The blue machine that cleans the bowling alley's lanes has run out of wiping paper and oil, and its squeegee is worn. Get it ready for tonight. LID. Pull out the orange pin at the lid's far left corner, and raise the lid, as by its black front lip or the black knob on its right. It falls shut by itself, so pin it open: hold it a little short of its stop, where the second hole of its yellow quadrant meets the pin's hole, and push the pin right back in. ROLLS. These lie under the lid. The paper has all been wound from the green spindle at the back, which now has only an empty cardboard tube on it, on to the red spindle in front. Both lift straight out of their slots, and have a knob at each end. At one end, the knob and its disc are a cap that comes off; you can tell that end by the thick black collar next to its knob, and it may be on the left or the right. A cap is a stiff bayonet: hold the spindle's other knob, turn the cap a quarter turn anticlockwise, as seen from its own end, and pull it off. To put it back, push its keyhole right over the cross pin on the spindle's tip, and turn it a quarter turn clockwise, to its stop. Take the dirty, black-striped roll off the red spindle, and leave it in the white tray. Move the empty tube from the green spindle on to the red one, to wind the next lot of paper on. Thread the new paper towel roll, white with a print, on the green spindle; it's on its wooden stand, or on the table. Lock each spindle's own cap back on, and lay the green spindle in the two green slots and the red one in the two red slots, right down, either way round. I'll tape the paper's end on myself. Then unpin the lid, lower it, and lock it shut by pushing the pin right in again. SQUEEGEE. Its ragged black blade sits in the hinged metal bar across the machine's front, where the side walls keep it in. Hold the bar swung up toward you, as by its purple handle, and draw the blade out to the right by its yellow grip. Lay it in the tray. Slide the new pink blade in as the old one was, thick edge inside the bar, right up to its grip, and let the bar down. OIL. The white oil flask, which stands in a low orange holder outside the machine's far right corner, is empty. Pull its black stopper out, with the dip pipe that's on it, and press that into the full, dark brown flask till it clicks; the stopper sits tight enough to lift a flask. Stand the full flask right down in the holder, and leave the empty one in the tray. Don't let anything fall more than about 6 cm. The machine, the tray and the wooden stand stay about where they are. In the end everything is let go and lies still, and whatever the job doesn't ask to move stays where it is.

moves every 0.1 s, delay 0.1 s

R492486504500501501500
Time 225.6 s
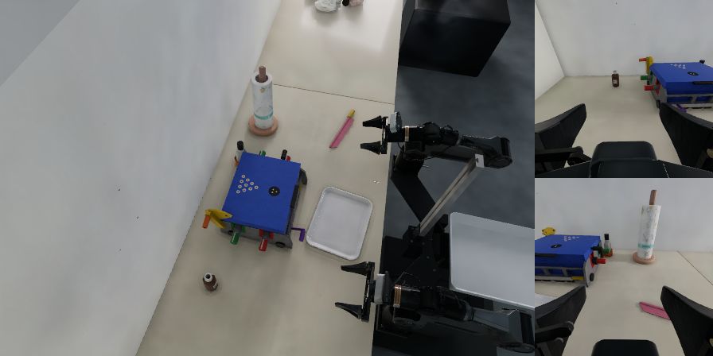C558 R587766469406528521522500598100 L552763328405522524525501597100

R483472507500502502500
R469457514501504504500
R458448519502505506500
R456454522503505507500
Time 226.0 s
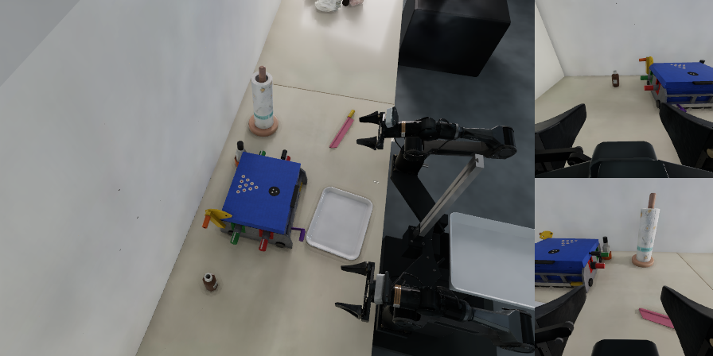C558 R580758472407529523524500597100 L552763328405522524525501597100

R458462521503504507500
R461469520503504507500
R470476515502503505500
R469481516502503505500
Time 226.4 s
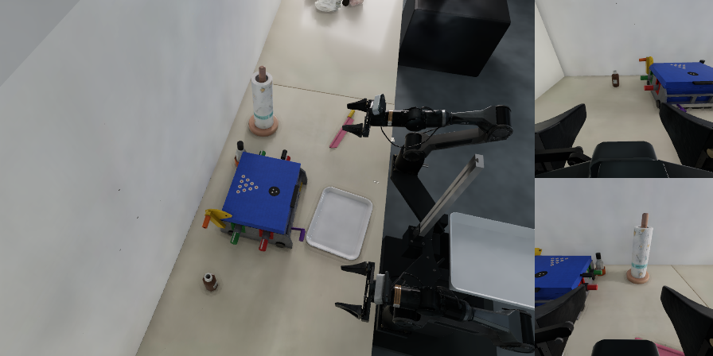C558 R568749478407523528529500596100 L552763328405522524525501597100

R465485519502503504500
R461486523502504505500
R470486518501503505500
R469490517502502504500
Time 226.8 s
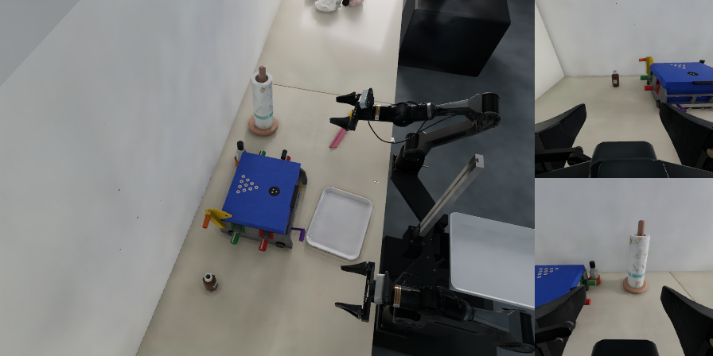C558 R558747483407522531531499595100 L552763328405522524525501597100

R465495519502502504500
R460496522502503504500
R470496517502502504500
R471500518502502504500
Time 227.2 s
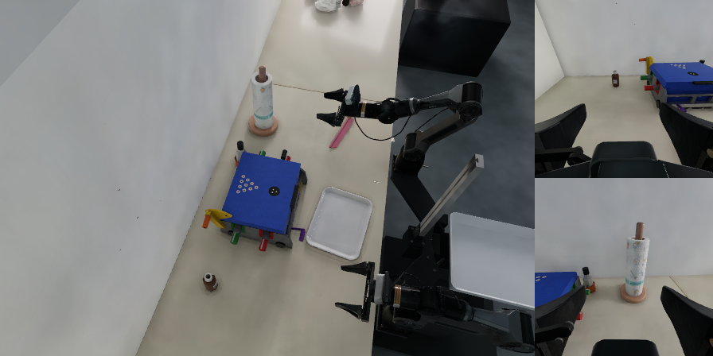C558 R546747489408520533533499594100 L552763328405522524525501597100

R468503521502503505500
R463507524502503505500
R472503518502502504500
R474507519501502504500
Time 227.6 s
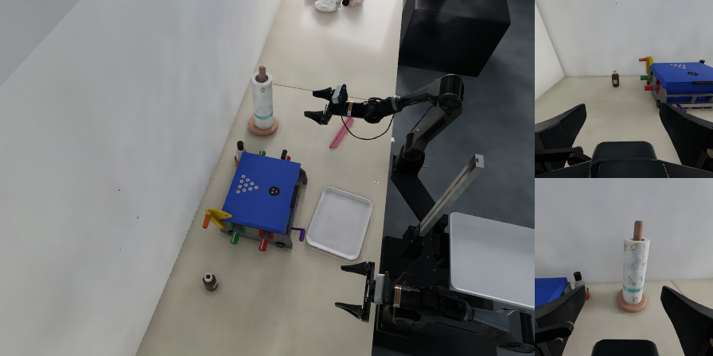C558 R538751494408518535535499594100 L552763328405522524525501597100

R473512520501503504500
R469517523501503505500
R476511518501502504500
R478513518502502504500
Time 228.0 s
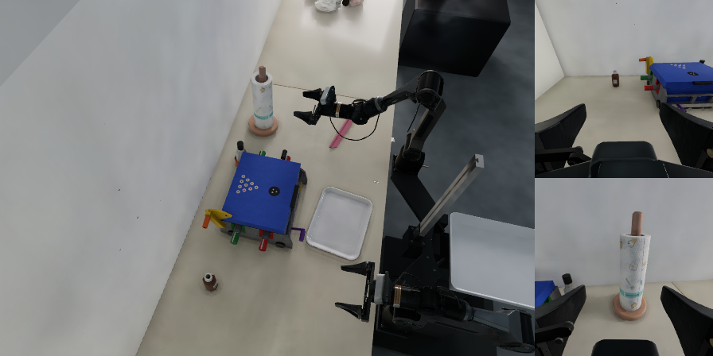C558 R529757500408516537537499593100 L552763328405522524525501597100

R479516518502502504500
R479519518502502504500
R482516516501502504500
R488508512501502504500
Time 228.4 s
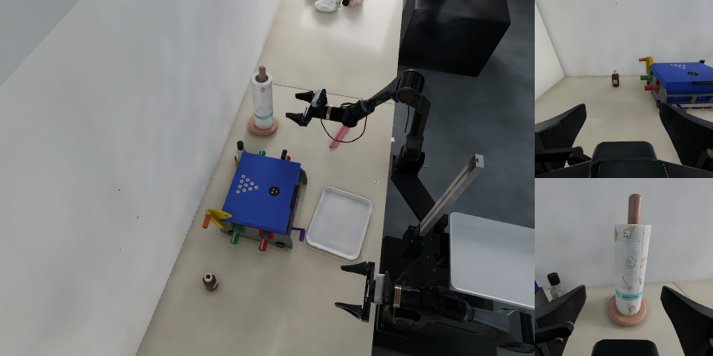C558 R523764505409514539539498592100 L552763328405522524525501597100

R491506511501501504500
R492506510501501503500
R492506510501501503500
R493505508501501503500
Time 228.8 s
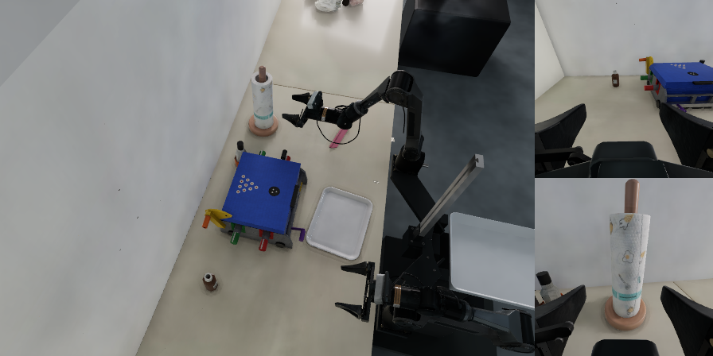C558 R520768507409513540540499592100 L552763328405522524525501597100

R494504507501501503500
R494503506501501503500
R494503507
R495503507
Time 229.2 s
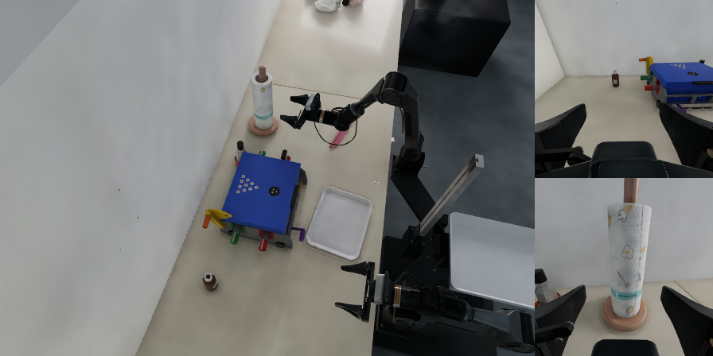C558 R518771508409512540540498592100 L552763328405522524525501597100

R496501506
R497498505
R498496504
R498496504
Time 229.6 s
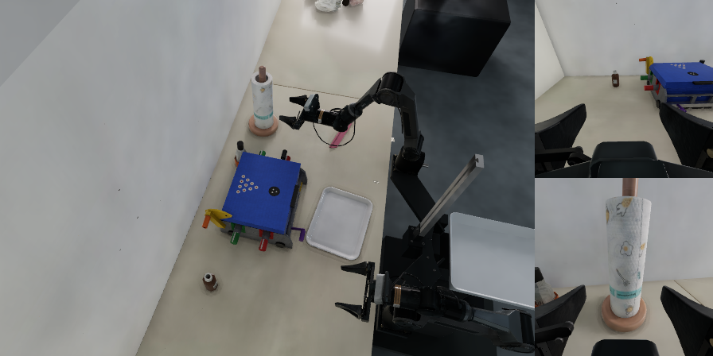C558 R518773509409512540540498591100 L552763328405522524525501597100

R498496504
R498496504
R499497503
R499498501
hold
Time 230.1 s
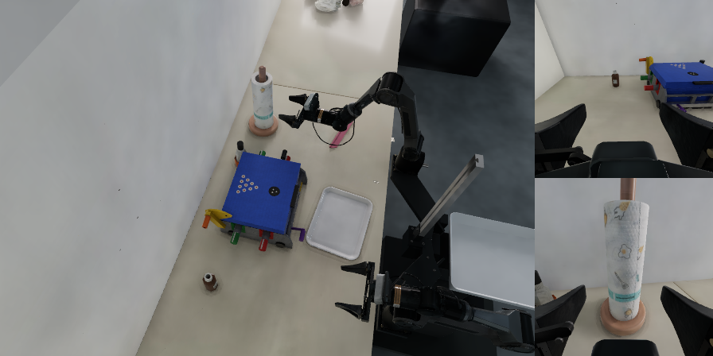C558 R518772510409510541541499591100 L552763328405522524525501597100

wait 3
R488503505501500502500
R476506511502500505500
R468508515503500507500
R467509517503501507500
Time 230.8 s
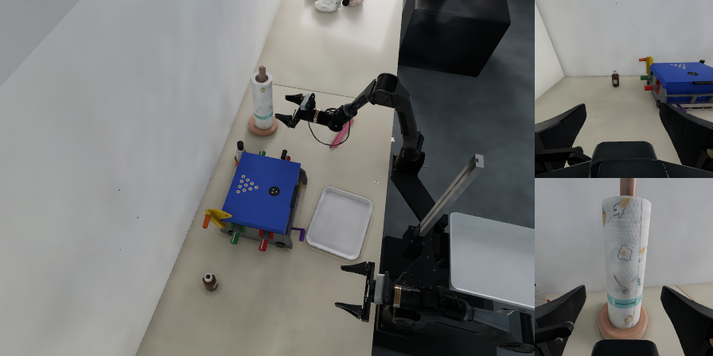C558 R513773512409506541541499591100 L552763328405522524525501597100

R478505512502501505500
R482504511502501504500
R482503511503501504500
R486502509502501503500
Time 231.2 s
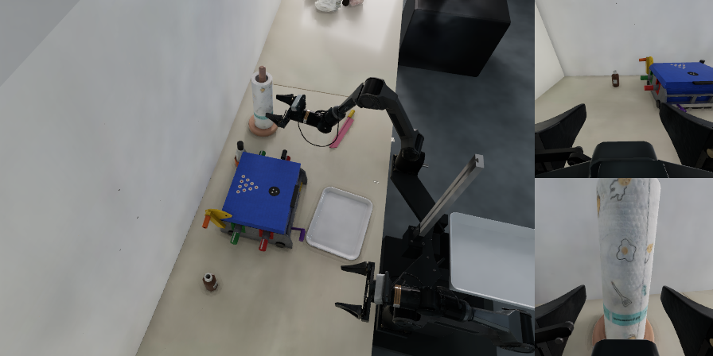C558 R504776516409500541541499591100 L552763328405522524525501597100

R488503509502501503500
R489502508501501503500
R489502509501501503500
R490502508
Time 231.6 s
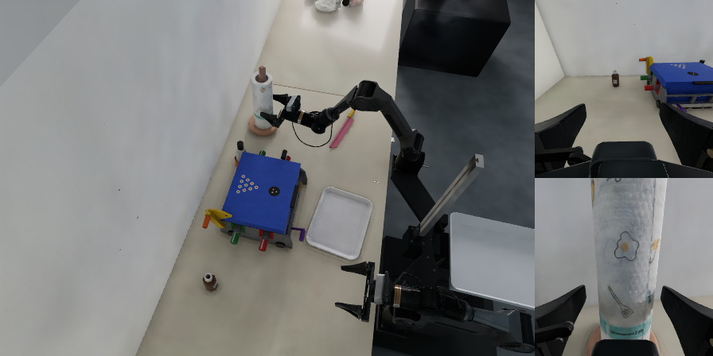C558 R499777518409496541541499591100 L552763328405522524525501597100

R495501506
R496501505501501501500
R495502505
R494503505
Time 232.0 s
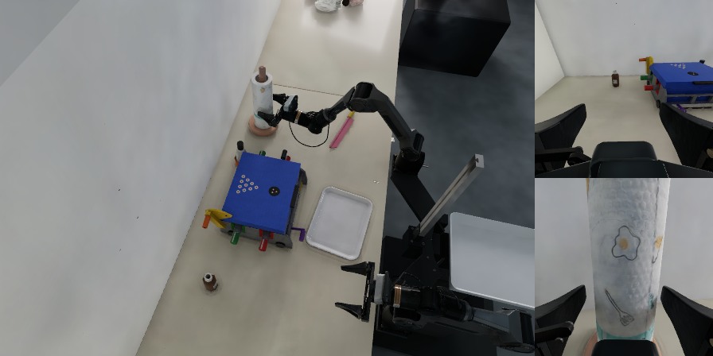C558 R497778519409494541541499591100 L552763328405522524525501597100

R496501505
R496502504
R496503504500501500500
R497503504500501500460
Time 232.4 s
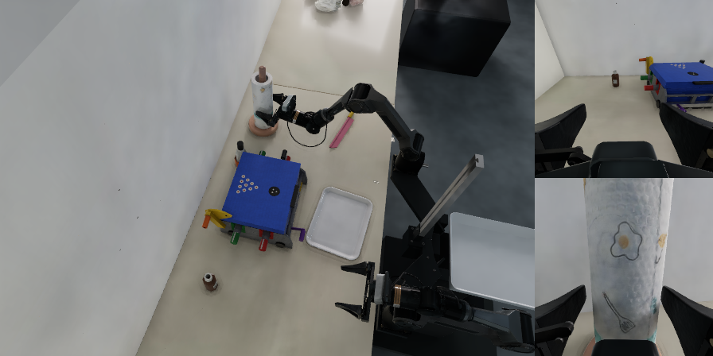C558 R495778520409492541541499591100 L552763328405522524525501597100

R499503503500501499460
R501502502500501499460
R501501502500501499460
R501501502500501499460
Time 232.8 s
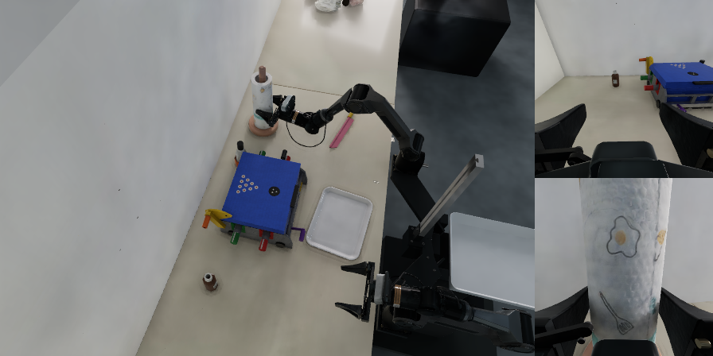C558 R494778521409492541541499591081 L552763328405522524525501597100

R501501502500501499460
R501501502
R500501501
hold
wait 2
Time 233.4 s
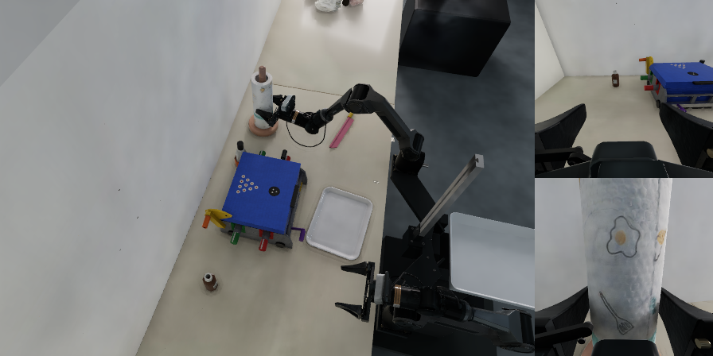C558 R494778521409492541542499591081 L552763328405522524525501597100

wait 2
R500490500
R501478499
R501463499
R502448498
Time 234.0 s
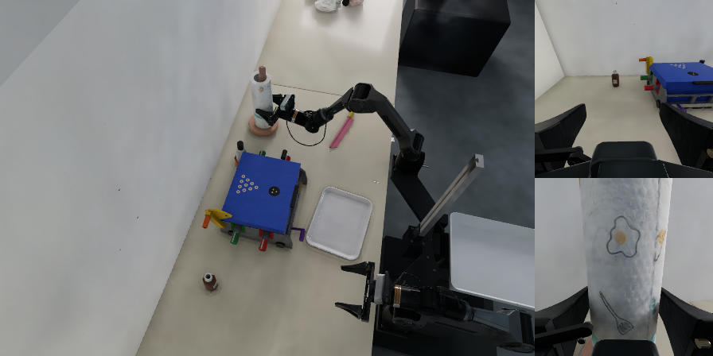C558 R494777521409496542542498591081 L552763328405522524525501597100

R502435498501499504490
R502430498501499504490
R503430498501499504490
R502431498501499504490
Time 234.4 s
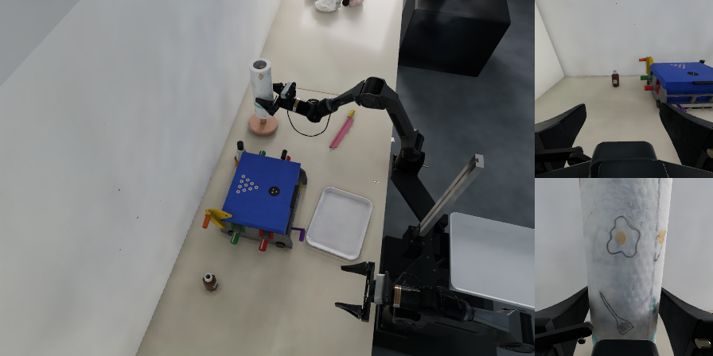C558 R495761521409497542542498591081 L552763328405522524525501597100

R502429499502499504490
R502427498502499505490
R502426498502499504490
R502426497502499504490
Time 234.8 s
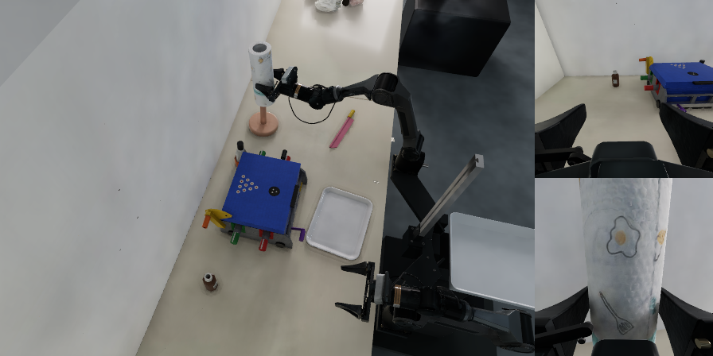C558 R495743522409497542542499591081 L552763328405522524525501597100

R503426497502499504490
R504427497502499504490
R504429497502500504490
R505429497502500504490
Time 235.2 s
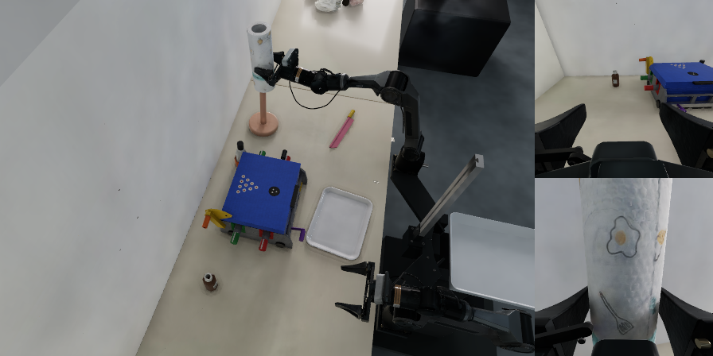C558 R494721522409497542542499591081 L552763328405522524525501597100

R505434497502500504490
R505439498501499505490
R505448499501500505490
R505456499501500504490
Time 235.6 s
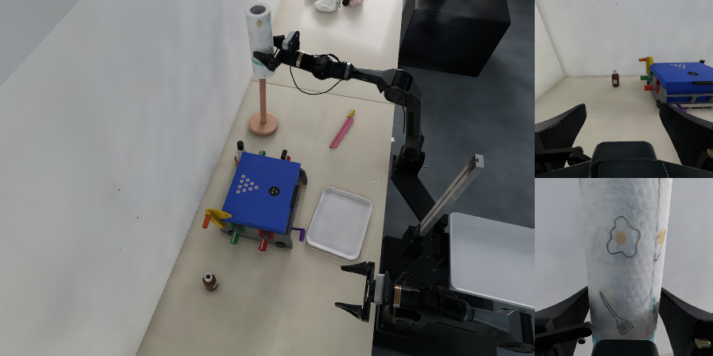C558 R494707521409497542542498591081 L552763328405522524525501597100

R505464498502500504490
R504469498501500504490
R508474484503498501490
R511477470504496498490
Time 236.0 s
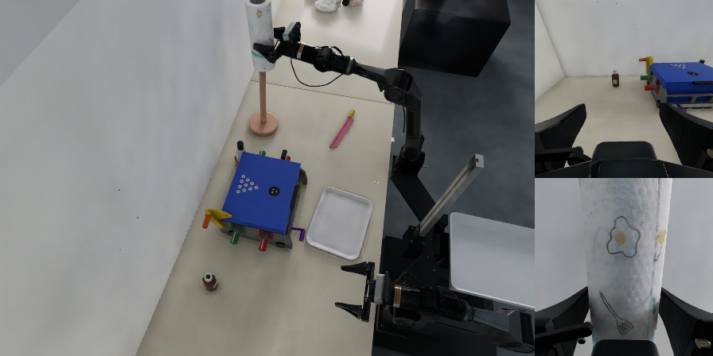C558 R494700521409498542542497591081 L552763328405522524525501597100

R510480469504495498490
R512483463506494497490
R515487459507494495490
R517490455507493493490
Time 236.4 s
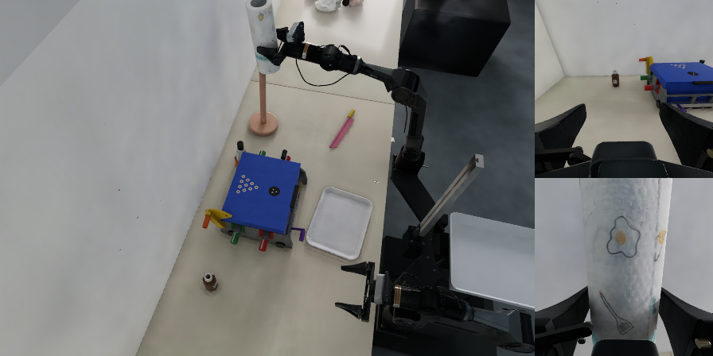C558 R497697512407502537537492593081 L552763328405522524525501597100

R514489467506495496490
R514492467506494496490
R515497464507494495490
R517501459507493492490
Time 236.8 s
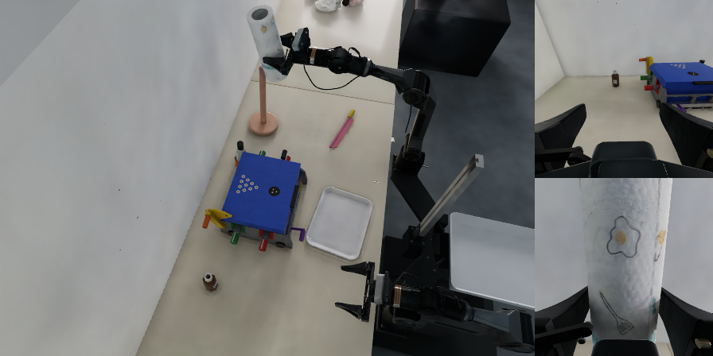C558 R502698500406511531529482594081 L552763328405522524525501597100

R513497468504494496490
R513500469504494495490
R514504467505493494490
R515510462505492492490
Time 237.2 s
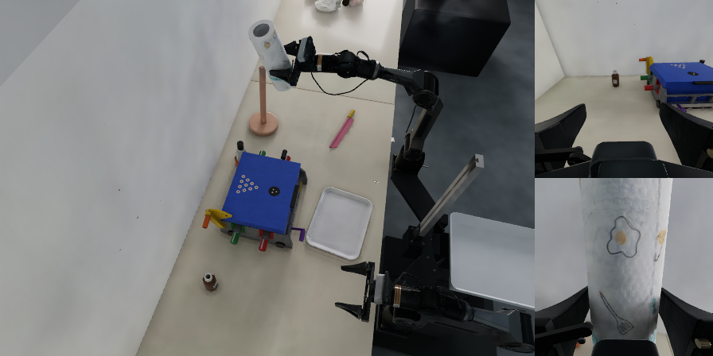C558 R506702489405520525520476595081 L552763328405522524525501597100

R511505470505494495490
R511507471505494495490
R512510470505494494490
R514515467505493492490
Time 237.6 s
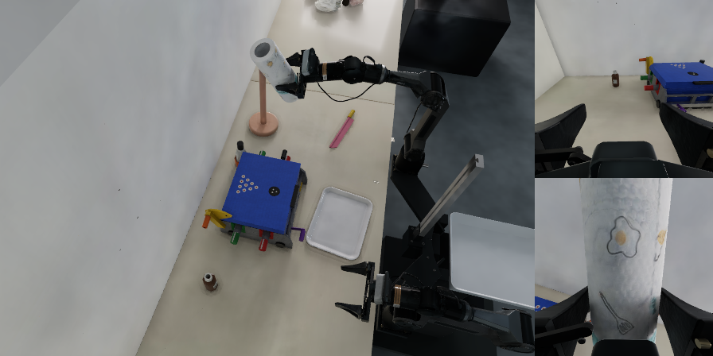C558 R509707480406529519510470595081 L552763328405522524525501597100

R511508474504494495490
R511510474503494495490
R512513473504493495490
R514517469504492493490
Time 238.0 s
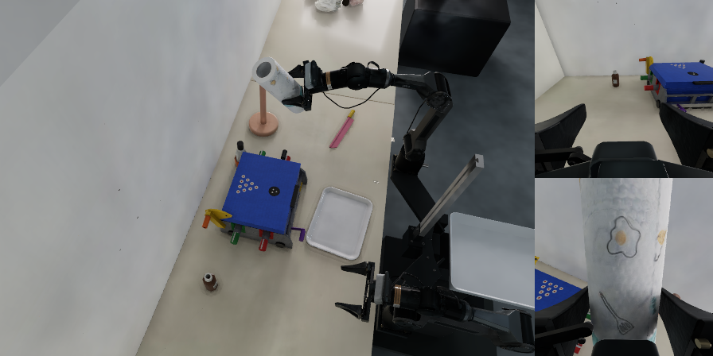C558 R513714471409538514500467594081 L552763328405522524525501597100

R510511475504494495490
R511512476504494495490
R512514475504493495490
R515519471504492493490
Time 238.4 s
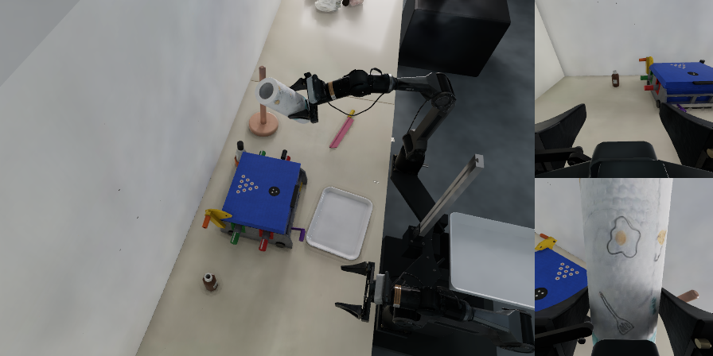C558 R517722462413548508489463592081 L552763328405522524525501597100

R511512477503494495490
R512513478503493495490
R514515476504493495490
R516519472504492493490
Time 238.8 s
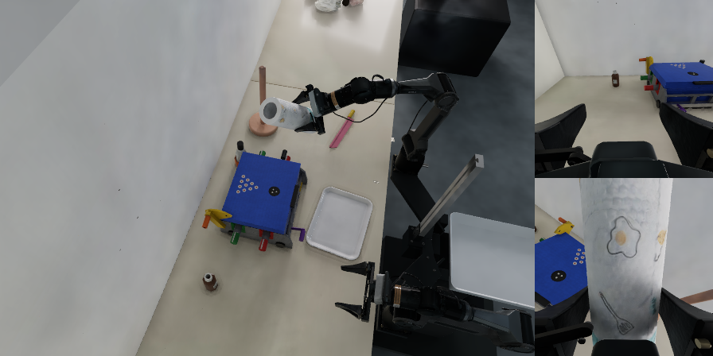C558 R521730454418557503477462590081 L552763328405522524525501597100

R512513477503494496490
R513513479502494496490
R516515477503493495490
R519520474503492493490
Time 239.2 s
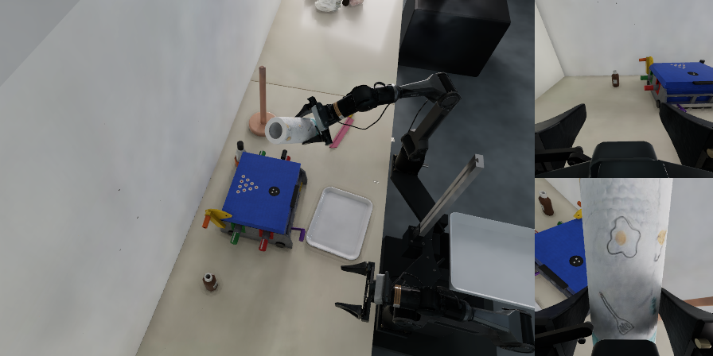C558 R526738447424565499466462586081 L552763328405522524525501597100

R514514479503493495490
R514514480503493495490
R516516477503492495490
R520520474503491494490
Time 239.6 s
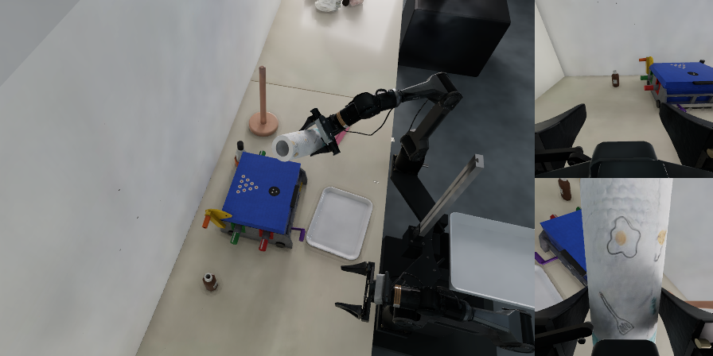C558 R533746439432573495454463581081 L552763328405522524525501597100

R515514479503493496490
R515514480503493495490
R516516478503493495490
R520522475503492493490
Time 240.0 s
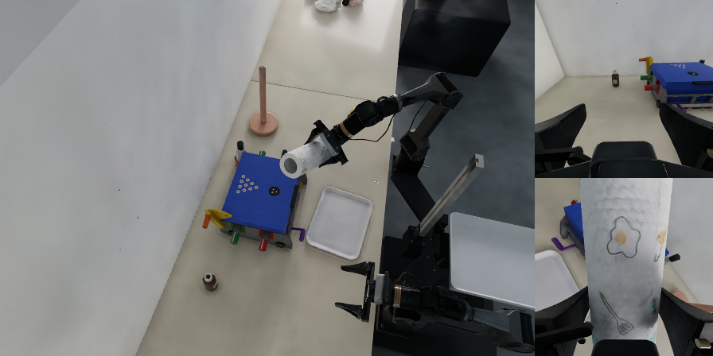C558 R539753431439579492444465575081 L552763328405522524525501597100

R516519480503493495490
R516520480503493494490
R517522478503492493490
R520526474504491492490
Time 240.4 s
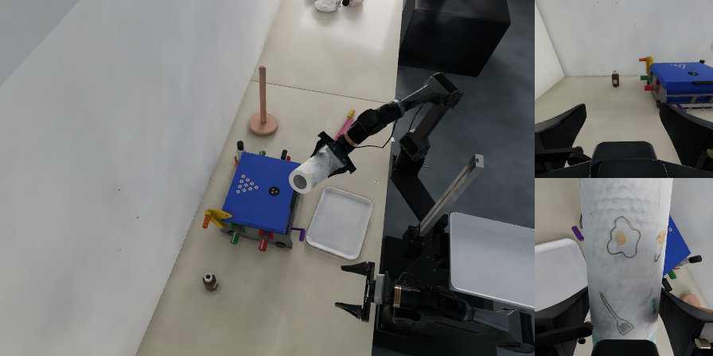C558 R545759425446584490436467570081 L552763328405522524525501597100

R515521480503494494490
R516522480503494494490
R518523478503493493490
R522527475503492491490
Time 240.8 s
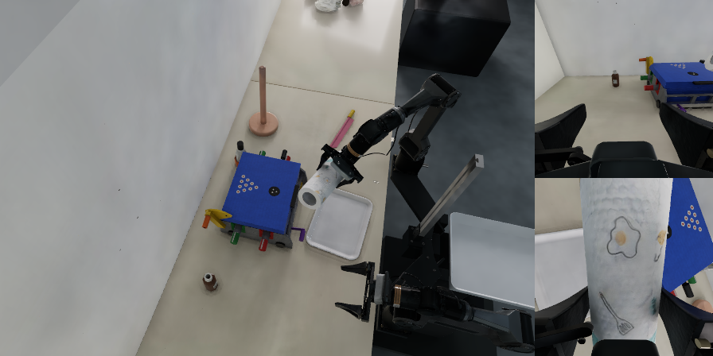C558 R552766418455589489427471562081 L552763328405522524525501597100

R517521480502494493490
R518522480502495493490
R521524478503494493490
R525528475504492492490
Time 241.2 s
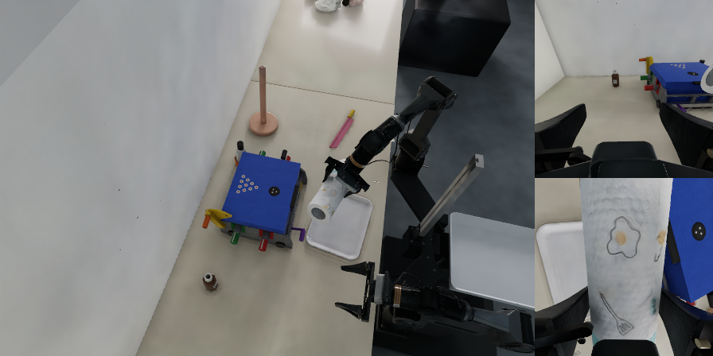C558 R559775411465593489419476553081 L552763328405522524525501597100

R519522481502495493490
R520523483502496493490
R522525482503495493490
R525529480504494493490
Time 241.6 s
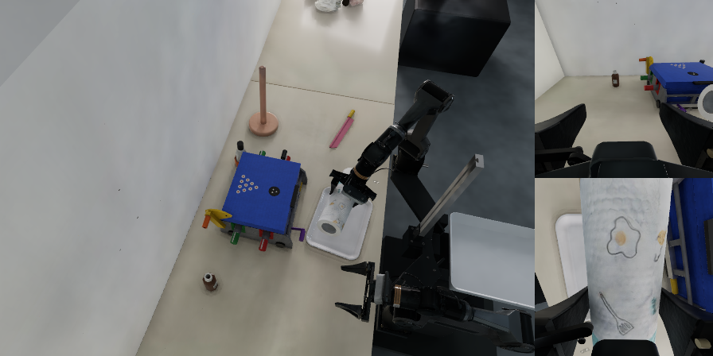C558 R565781406473596490414480546081 L552763328405522524525501597100

R523533481504494493490
R519532485502496495490
R513528488501498497490
R507524490500499499490
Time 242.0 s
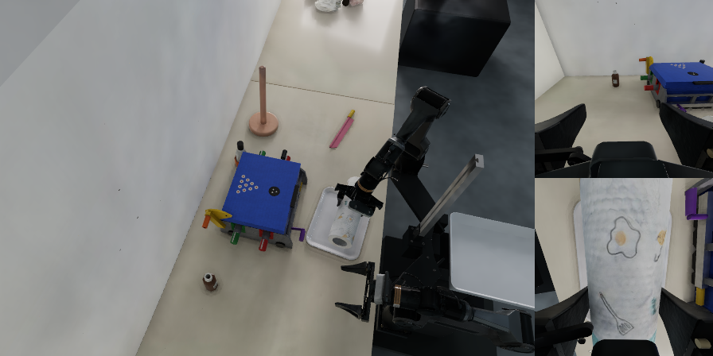C558 R573791401482598494409485538081 L552763328405522524525501597100

R504520492
R502518494499500500490
R501515495
R500513495
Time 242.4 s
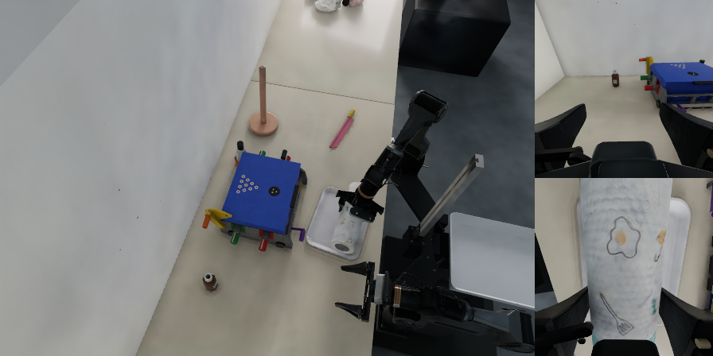C558 R575797400484599495408487537081 L552763328405522524525501597100

R500512496
R500511496
R500511496
R499511496
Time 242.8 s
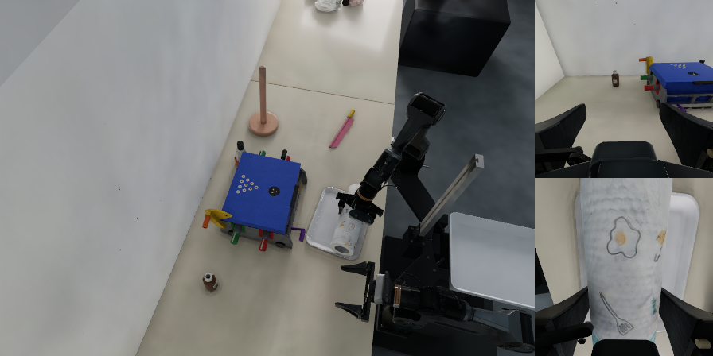C558 R575801400484599495408487537081 L552763328405522524525501597100

R499508497
R499505497
R500504498
R500504499
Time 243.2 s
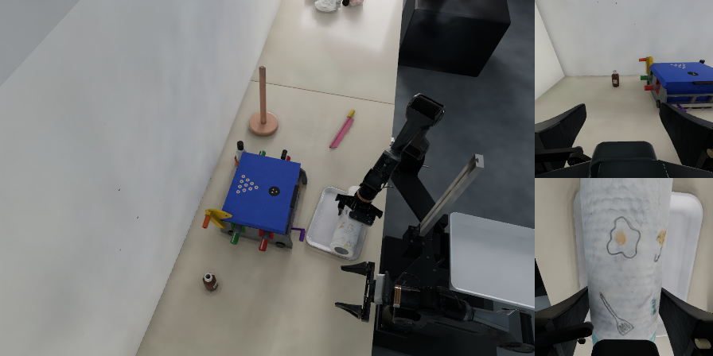C558 R575802399484599494408487537081 L552763328405522524525501597100

R500504499
R499504499500500501519
R500503499500500501519
R500502500500500500516
